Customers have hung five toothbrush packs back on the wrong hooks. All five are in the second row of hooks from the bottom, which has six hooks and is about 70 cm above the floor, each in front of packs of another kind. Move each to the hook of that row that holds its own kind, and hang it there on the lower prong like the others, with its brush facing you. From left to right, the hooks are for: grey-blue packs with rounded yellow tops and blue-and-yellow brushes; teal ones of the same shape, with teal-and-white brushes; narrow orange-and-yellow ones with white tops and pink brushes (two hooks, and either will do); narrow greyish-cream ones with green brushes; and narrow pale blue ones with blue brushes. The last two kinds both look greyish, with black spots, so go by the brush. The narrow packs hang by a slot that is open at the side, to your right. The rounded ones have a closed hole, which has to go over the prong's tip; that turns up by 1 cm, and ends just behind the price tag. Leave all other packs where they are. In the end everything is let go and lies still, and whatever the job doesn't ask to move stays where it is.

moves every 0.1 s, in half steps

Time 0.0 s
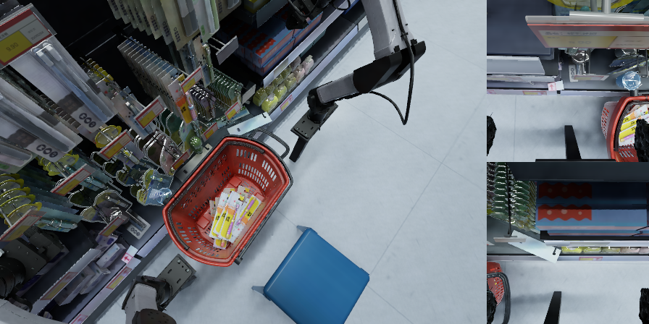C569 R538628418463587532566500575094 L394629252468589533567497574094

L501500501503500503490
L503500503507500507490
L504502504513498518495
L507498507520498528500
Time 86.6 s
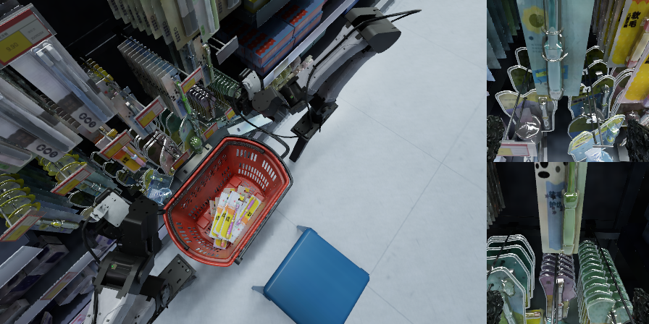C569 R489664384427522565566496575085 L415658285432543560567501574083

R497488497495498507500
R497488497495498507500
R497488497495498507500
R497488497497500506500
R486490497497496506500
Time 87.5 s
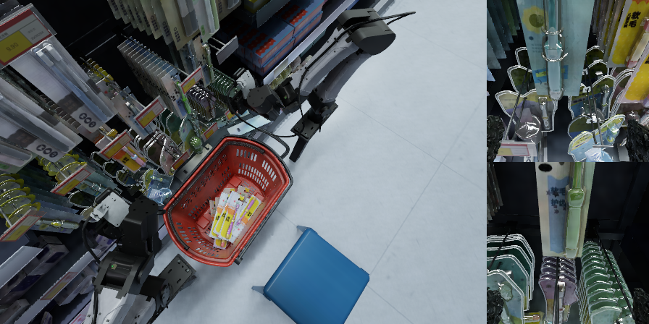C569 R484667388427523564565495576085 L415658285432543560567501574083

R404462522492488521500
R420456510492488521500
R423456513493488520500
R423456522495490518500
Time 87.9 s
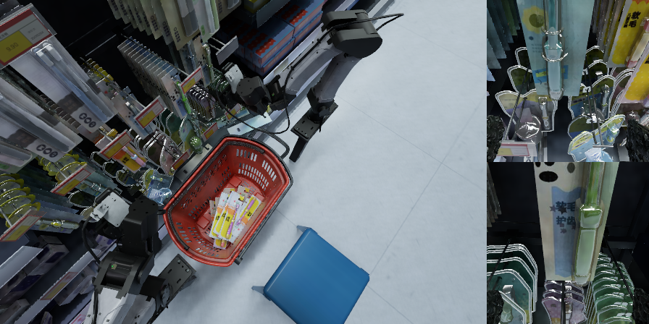C569 R476668392426524563564497577085 L415658285432543560567501574083

R420462534497494514500
R425464533498494513500
R434462522498492515500
R440460517498492515500
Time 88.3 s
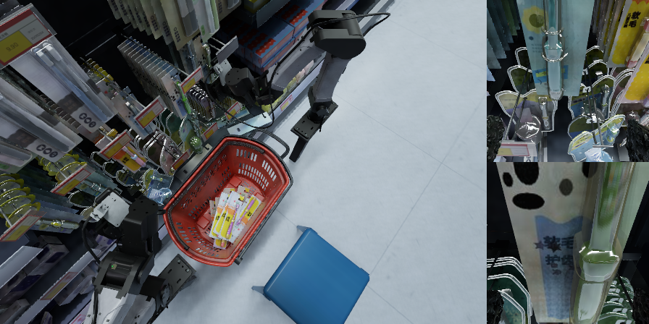C569 R467669401427524564565497576085 L415658285432543560567501574083

R451460512498494515500
R459458505498494515500
R468460497498496515500
R473462494499496514500
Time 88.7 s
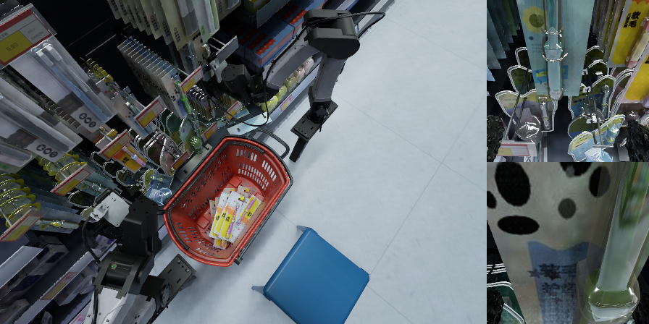C569 R464668403427524564565498576085 L415658285432543560567501574083

R476462495499496514460
R478460493498496515460
R478460493498496515460
R478460493498496515460
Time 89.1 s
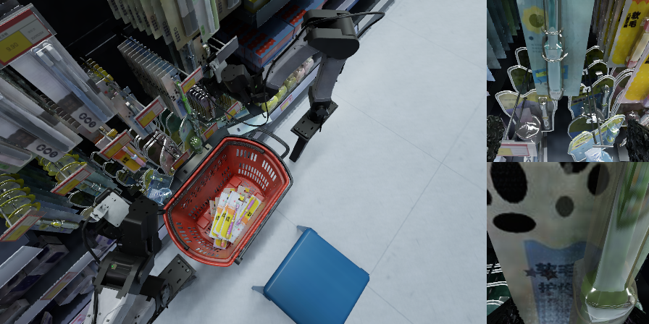C569 R464669403427524564565498576053 L415658285432543560567501574083

R478460493498496515460
R478460493498496515460
R491456490496500520490
R508454488495504524490
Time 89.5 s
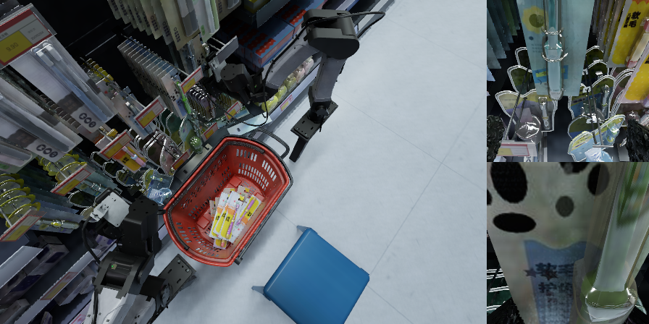C569 R463667403426523563565500576053 L415658285432543560567501574083

R528470483497506514490
R545482478495508507490
R561484472497508506490
R566486472498510504490
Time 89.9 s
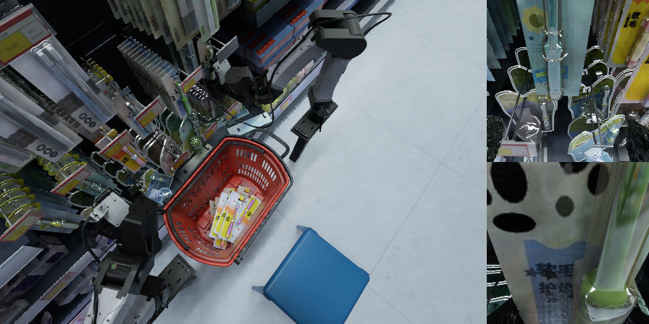C569 R467666399425523562564501577053 L415658285432543560567501574083

R574486471498512504490
R578486470500512503490
R576482474501512504490
R570478479501512504490
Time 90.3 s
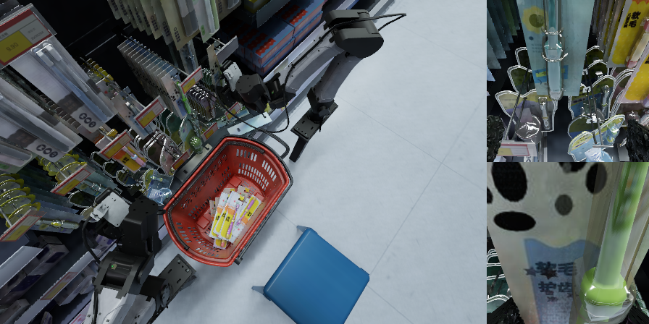C569 R476666392425524562563499577053 L415658285432543560567501574083

R560470486501512507490
R556464490500512508490
R550460492499514511490
R544456495499514514490
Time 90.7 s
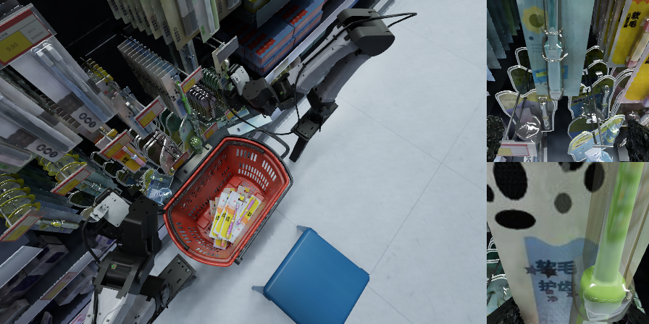C569 R481665388425526561562497578052 L415658285432543560567501574083

R535456500499514517490
R532466503499514517490
R528472501499512514490
R525476501499510514490
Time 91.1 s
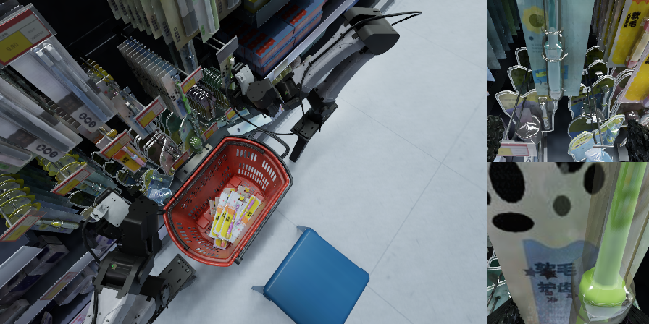C569 R484662386425523562564499577052 L415658285432543560567501574083

R522484504498508510490
R521484508500508508490
R521484508500508508490
R520484507500508508490
R515490508500508508490
R511494506500506506490
R508498506500504506490
R508496506500504506490
R510498505500504506490
R508496503500504506490
R508496503500504506490
R510496505500504506490
R510498505500504506490
R508496506500504506490
R508496506500504506490
R510496505500504506490
R508496503500504506490
R508496503500504506490
R510496505500504506490
R510498505500504506490
R515506505500508503490
R520514507500512503490
R527530506500514500490
